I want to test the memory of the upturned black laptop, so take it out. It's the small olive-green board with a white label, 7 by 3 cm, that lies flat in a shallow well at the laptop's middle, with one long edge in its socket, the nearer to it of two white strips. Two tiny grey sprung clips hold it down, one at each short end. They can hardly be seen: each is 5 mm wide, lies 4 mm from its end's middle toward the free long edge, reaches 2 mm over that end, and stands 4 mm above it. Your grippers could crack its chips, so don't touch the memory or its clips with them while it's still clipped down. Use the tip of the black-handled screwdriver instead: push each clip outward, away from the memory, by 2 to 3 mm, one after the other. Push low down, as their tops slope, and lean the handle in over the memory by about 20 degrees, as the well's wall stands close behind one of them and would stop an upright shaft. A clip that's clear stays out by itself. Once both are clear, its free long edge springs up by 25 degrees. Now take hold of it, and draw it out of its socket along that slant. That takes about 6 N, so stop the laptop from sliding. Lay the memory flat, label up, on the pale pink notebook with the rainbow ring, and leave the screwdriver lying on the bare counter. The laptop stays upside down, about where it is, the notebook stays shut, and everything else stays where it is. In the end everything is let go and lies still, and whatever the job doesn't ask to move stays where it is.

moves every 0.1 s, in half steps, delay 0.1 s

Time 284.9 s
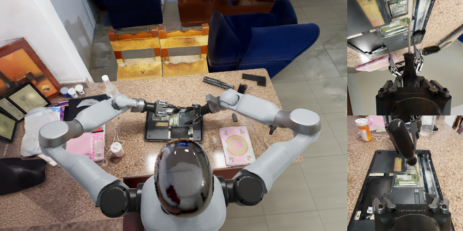C560 R510771403425567503505500600079e626686344 L503746401594532505505471596033e381684332

L515482514469490501490
L516484522463488502490
L515488529460486502490
L511494531460484502490
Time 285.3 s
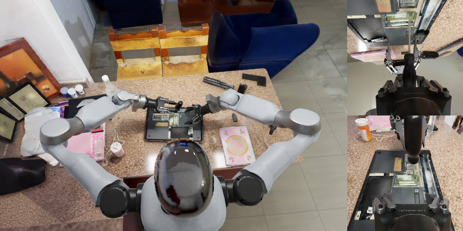C560 R510771403425567503505500600079e626686344 L506743405594535505497493600033e383683334

L507498531462484501490
L506500528462484501490
L506506522469488501490
L506508515479492501490
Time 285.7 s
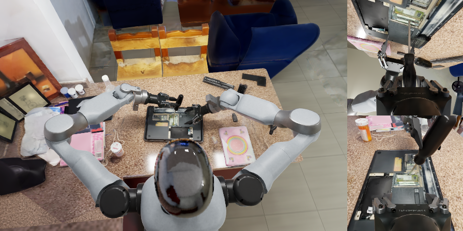C560 R510771403425567503505500600079e626686344 L507744413592538507483523596033e386682338

L504510505488496499490
L503514500
L504510495
L505502494
